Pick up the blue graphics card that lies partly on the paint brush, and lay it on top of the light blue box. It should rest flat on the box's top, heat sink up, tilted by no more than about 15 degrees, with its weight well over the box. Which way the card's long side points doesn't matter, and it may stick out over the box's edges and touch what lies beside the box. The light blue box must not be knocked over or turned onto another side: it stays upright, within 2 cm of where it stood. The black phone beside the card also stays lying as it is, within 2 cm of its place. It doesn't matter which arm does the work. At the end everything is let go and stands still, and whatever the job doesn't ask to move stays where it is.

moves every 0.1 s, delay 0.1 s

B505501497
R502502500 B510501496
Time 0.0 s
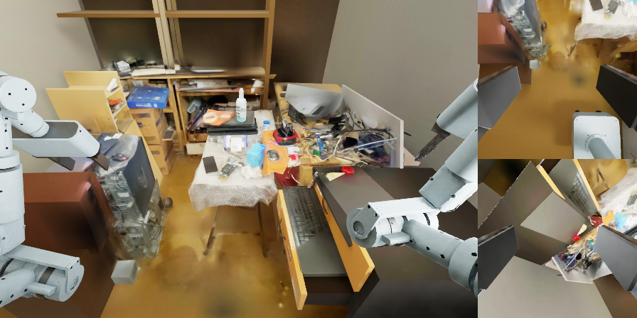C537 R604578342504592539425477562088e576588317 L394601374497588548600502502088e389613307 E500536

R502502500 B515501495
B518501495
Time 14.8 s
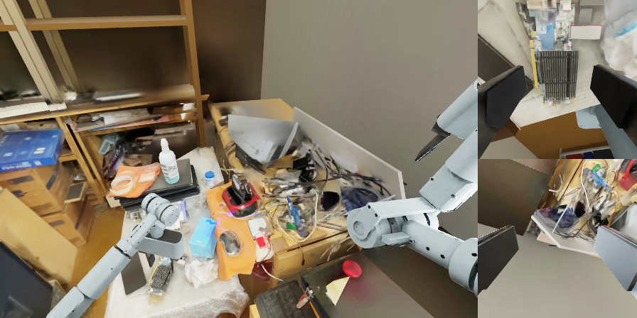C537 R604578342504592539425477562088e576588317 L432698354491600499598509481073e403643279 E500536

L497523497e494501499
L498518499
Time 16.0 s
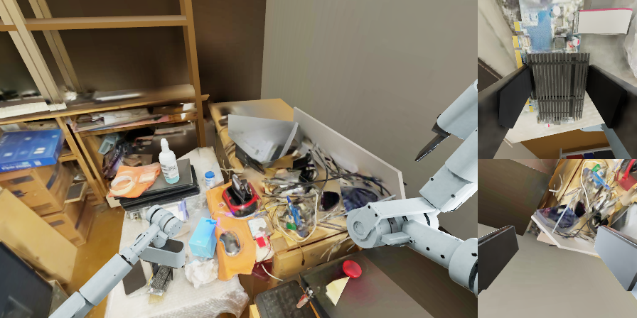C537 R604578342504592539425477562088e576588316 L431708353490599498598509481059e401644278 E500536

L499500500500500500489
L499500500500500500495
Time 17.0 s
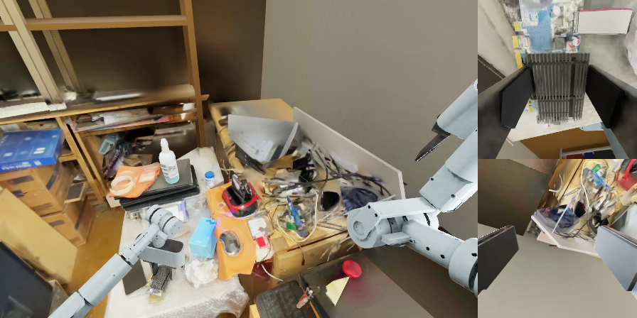C537 R604578342504592539425477562088e576588317 L430707352490599498598510481058e400644278 E500536

L494461495500498499500
L498451500501496498500
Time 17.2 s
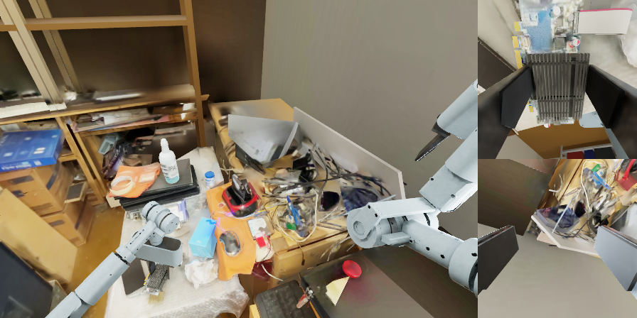C537 R604578342504592539425477562088e576588317 L429698351490599497598509482058e400643278 E500536

L502447503502494498500
L512447512503492497500
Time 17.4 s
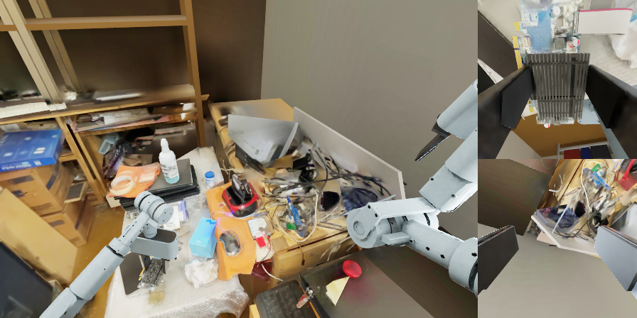C537 R604578342504592539425477562088e576588317 L428690351491600497599509485058e401642280 E500536

L522450521503492496500
L532461529502492496500
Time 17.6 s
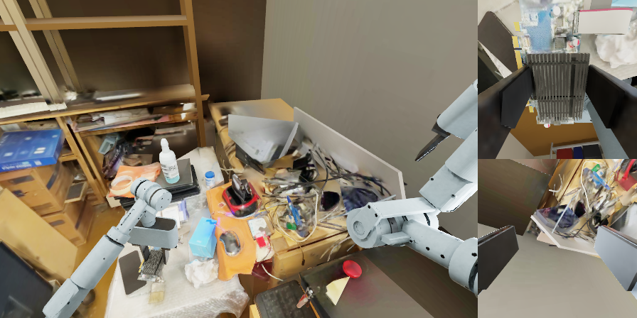C537 R604578342504592539425477562088e576588317 L431679353493600498599507492058e404639284 E500536

L537471535502491496500
L541483537502491497500e518469530
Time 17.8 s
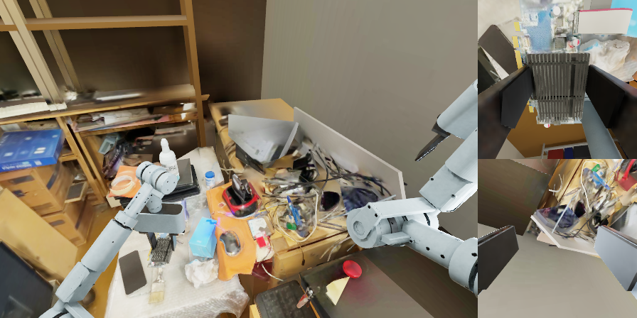C537 R604578342504592539425477562088e576588317 L438672360496600499600504498058e410634290 E500536

L543493539502492497500e514468528
L540504538502493498500
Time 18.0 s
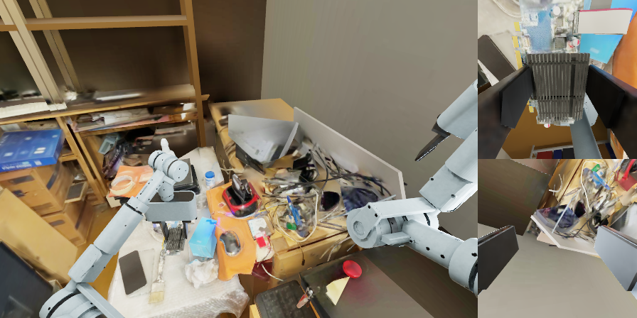C537 R604578342504592539425477562088e576588317 L447669368499600501600501506058e414627296 E500536

L540511536502494498500
L530516526501497498500
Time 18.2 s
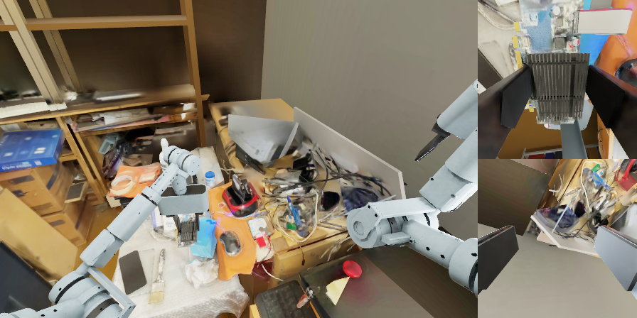C537 R604578342504592539425477562088e576588316 L458672378501600502599499511058e420620301 E500536

L521518518e504478515
L511514509e495485512
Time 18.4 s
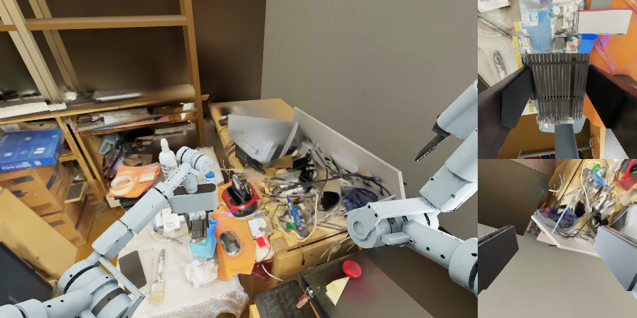C537 R604578342504592539425477562088e576588317 L463675381502600503599498512058e422617304 E500536

L501507505
L501504502
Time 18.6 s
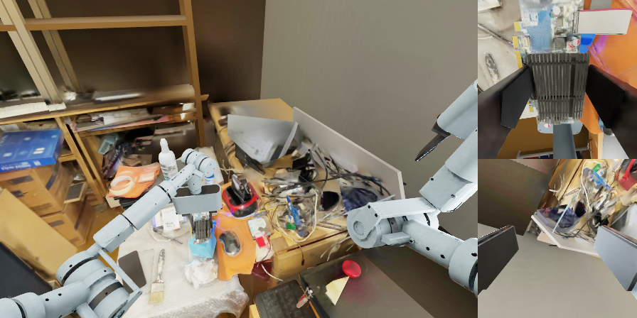C537 R604578342504592539425477562088e576588317 L464678383501600502599498513058e421614306 E500536

hold
hold
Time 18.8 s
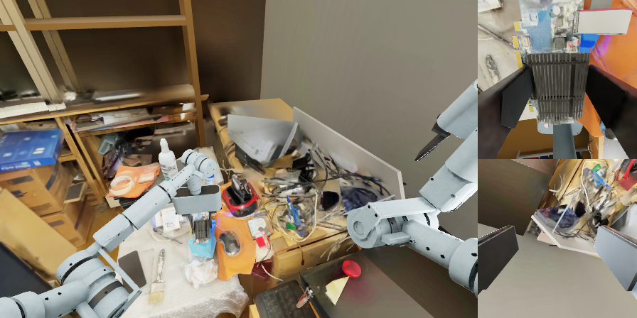C537 R604578342504592539425477562088e576588317 L463679383501600502599499513058e421614306 E500536

hold
L501504501
L501508501
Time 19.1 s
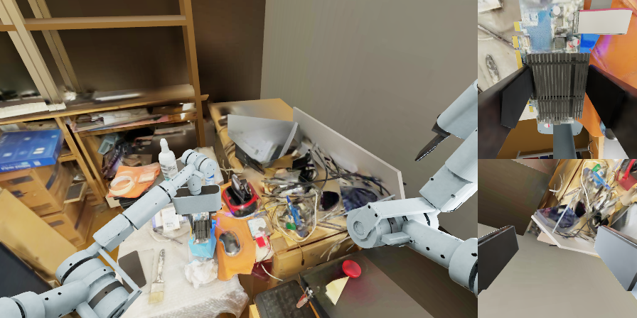C537 R604578342504592539425477562088e576588317 L464679383502600503599498513058e421614306 E500536

L501510501
L502511501e494496504
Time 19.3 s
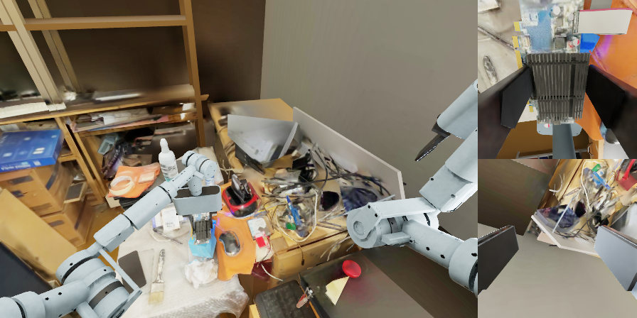C537 R604578342504592539425477562088e576588317 L464681383501600502599498513058e421613306 E500536

L501509500e492496505
L498506500
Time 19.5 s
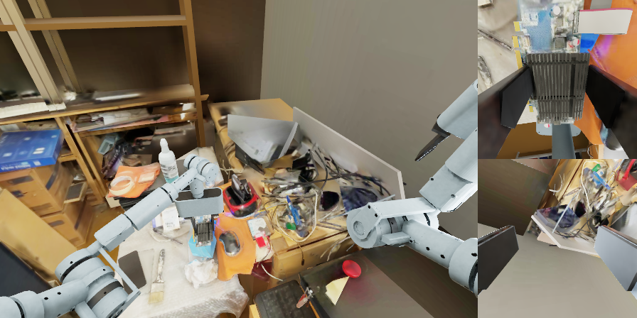C537 R604578342504592539425477562088e576588317 L465683383502600502599498512058e420613306 E500536

L499504500
L500502500
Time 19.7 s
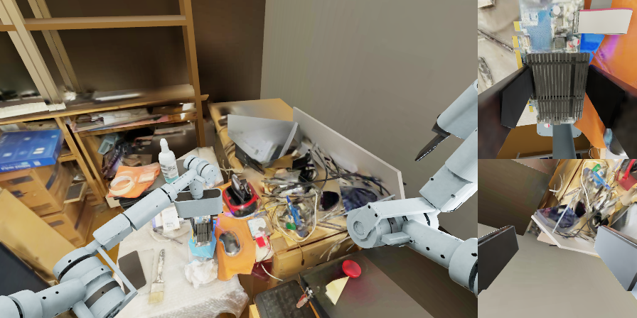C537 R604578342504592539425477562088e576588317 L464684383501600502599498512058e419613307 E500536

hold
Le496497503
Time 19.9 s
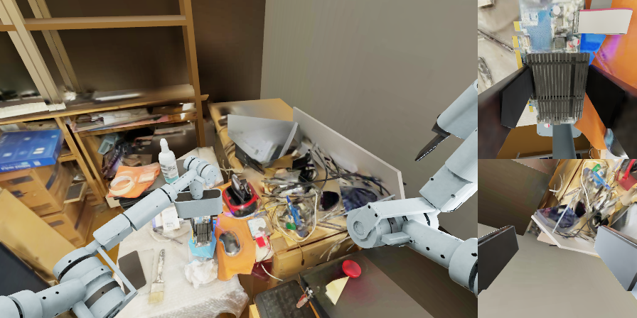C537 R604578342504592539425477562088e576588317 L464684383501600502599498513058e419613307 E500536

Le496497503
hold
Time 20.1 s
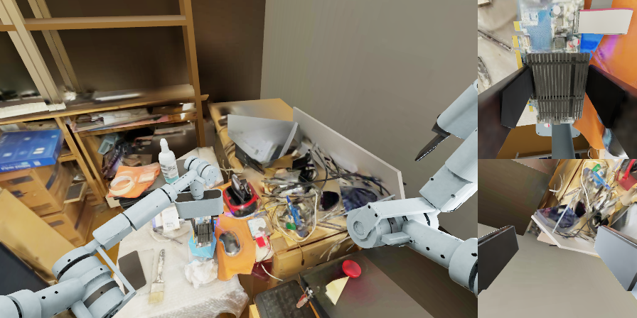C537 R604578342504592539425477562088e576588317 L465685383502600502599498513058e418613307 E500536

hold
hold
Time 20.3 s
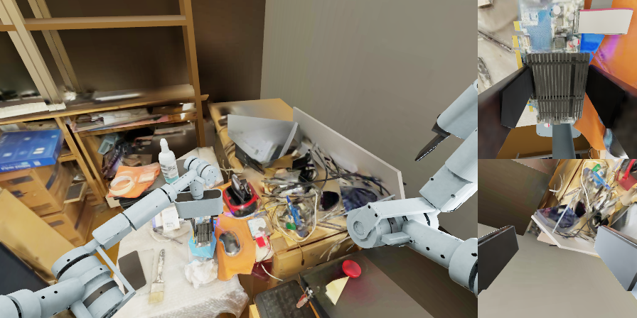C537 R604578342504592539425477562088e576588317 L465685383501600503599498513058e418613307 E500536

L500501500500500500519
L500501500500500500519
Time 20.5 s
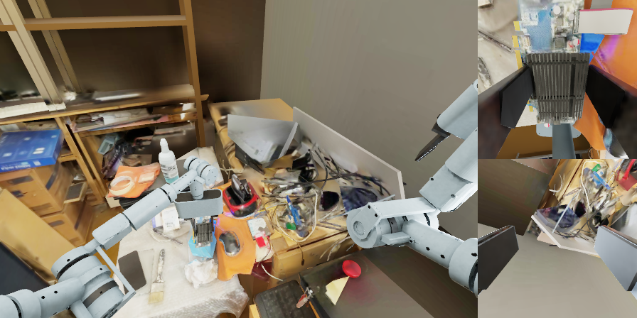C537 R604578342504592539425477562088e576588317 L465685383501600503599498513064e418613307 E500536

L500500500500500500506
hold
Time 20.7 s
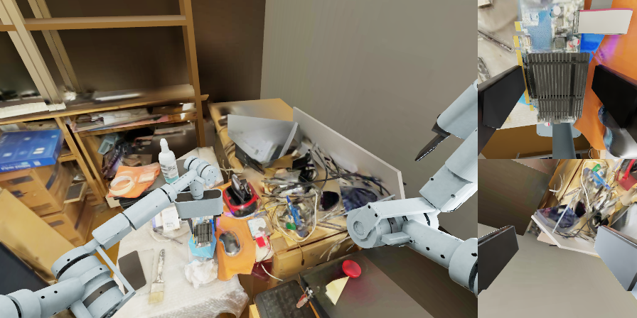C537 R604578342504592539425477562088e576588317 L465685383501600502599498512077e418612307 E500536

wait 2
L500495500
L500490500
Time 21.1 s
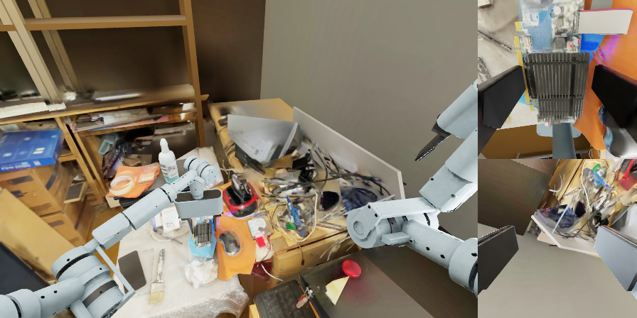C537 R604578342504592539425477562088e576588317 L465684383501600503599498512077e418612307 E500536

L501478499
L500468499
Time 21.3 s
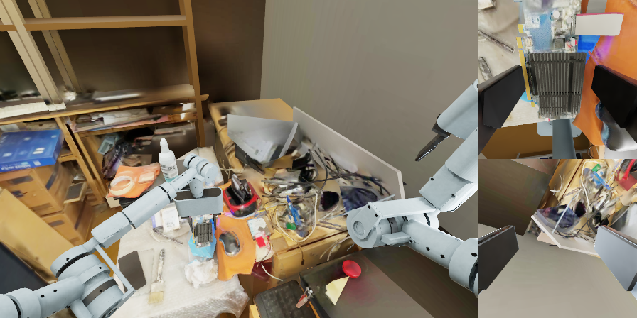C537 R604578342504592539425477562088e576588317 L465681383501600502599498512077e418612308 E500536

L500462497e492489508
L500459494e491489508
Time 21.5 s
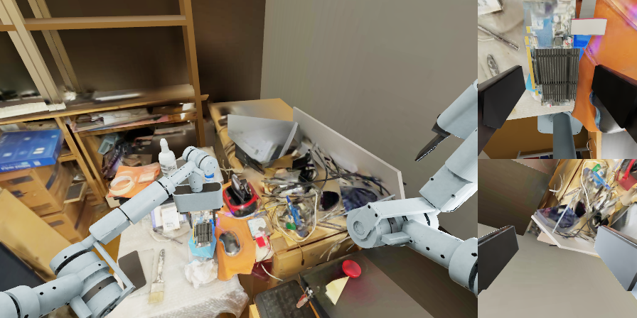C537 R604578342504592539425477562088e576588317 L465674382501600502599498512077e417610309 E500536

L499466493
L501474492
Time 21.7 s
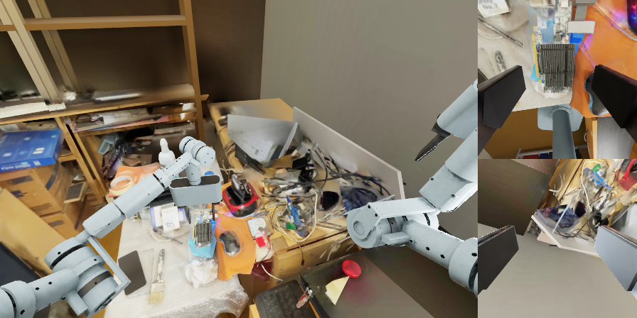C537 R604578342504592539425477562088e576588317 L465663381501600503599498512077e415608310 E500536

L501484494
L500492497
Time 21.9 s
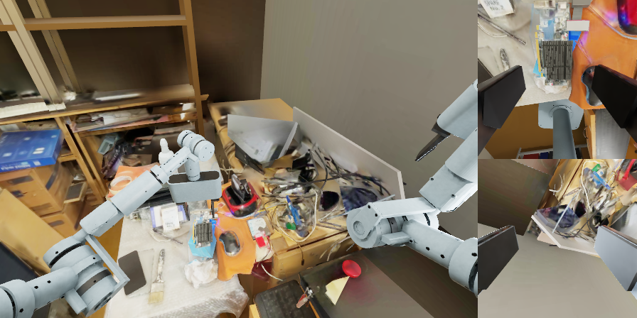C537 R604578342504592539425477562088e576588317 L465660379502600503599498512077e414608310 E500536

L500497498
hold
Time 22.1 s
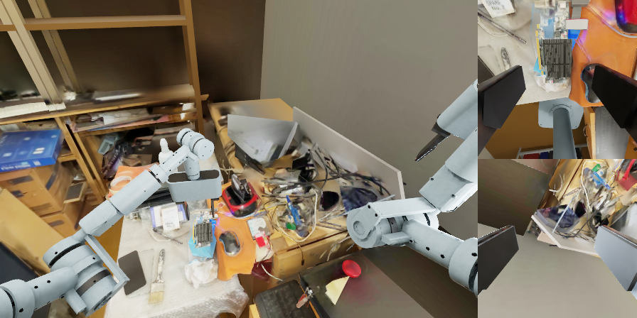C537 R604578342504592539425477562088e576588317 L465659379501600503599498512077e414608310 E500536

hold
hold
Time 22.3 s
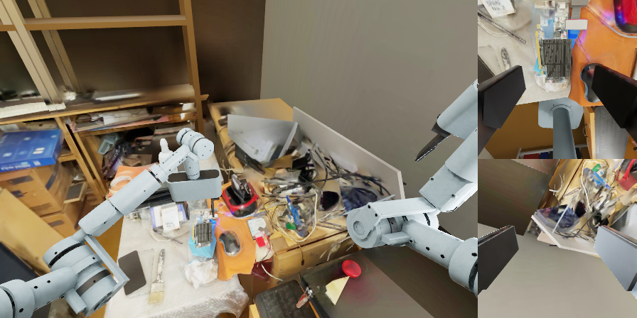C537 R604578342504592539425477562088e576588317 L465659379501600503599498512077e414608310 E500536

hold
hold
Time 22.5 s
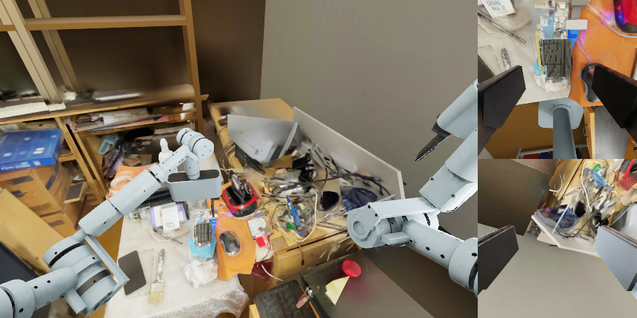C537 R604578342504592539425477562088e576588317 L465659379501600503599498512077e414608310 E500536

hold
hold
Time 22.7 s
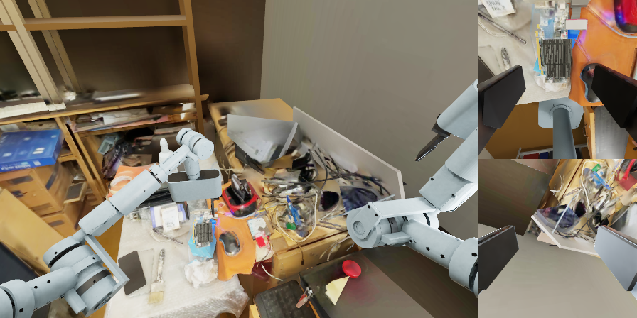C537 R604578342504592539425477562088e576588317 L465659379501600503599498512077e414608310 E500536

hold
hold
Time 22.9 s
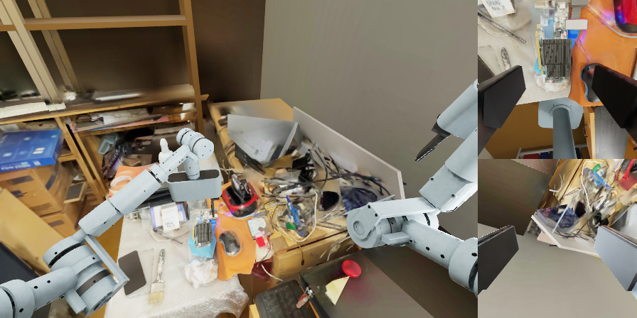C537 R604578342504592539425477562088e576588317 L465659379501600503599498512077e414608310 E500536

hold
hold
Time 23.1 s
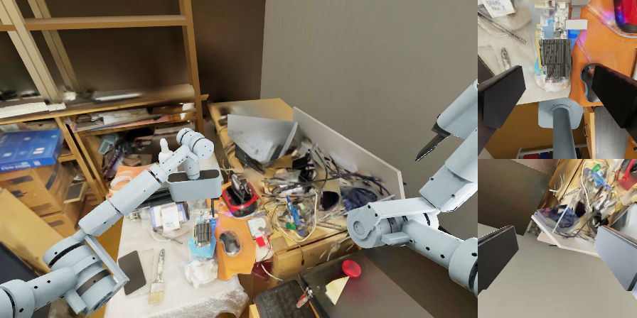C537 R604578342504592539425477562088e576588317 L465659379501600503599498512077e414608310 E500536

hold
hold
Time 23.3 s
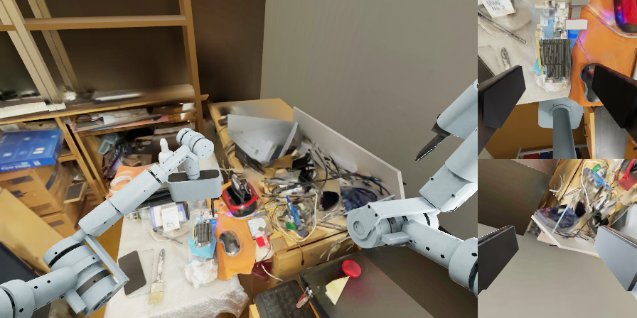C537 R604578342504592539425477562088e576588317 L465659379501600503599498512077e414608310 E500536

done
